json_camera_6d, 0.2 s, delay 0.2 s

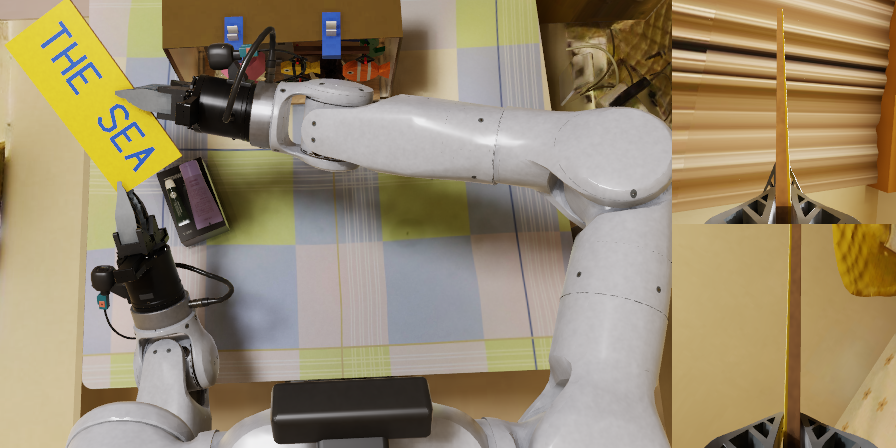R -245 -152 791, -99 -14 1, 6 -33 94, 5. L -254 -44 828, -18 -93 -31, -5 32 -94, 5. Camera 1116, 0 -22 -98
{"right": {"position": [-0.245, -0.152, 0.791], "rotation": [0.134, -0.931, -0.339, 0.056, -0.335, 0.941], "gripper": 0.005}, "left": {"position": [-0.254, -0.044, 0.828], "rotation": [-0.982, 0.156, 0.103, -0.048, 0.324, -0.945], "gripper": 0.005}}

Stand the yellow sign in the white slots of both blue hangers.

{"right": {"position": [-0.245, -0.153, 0.791], "rotation": [0.133, -0.931, -0.338, 0.056, -0.334, 0.941], "gripper": 0.000}, "left": {"position": [-0.253, -0.044, 0.827], "rotation": [-0.984, 0.147, 0.105, -0.052, 0.327, -0.943], "gripper": 0.030}}
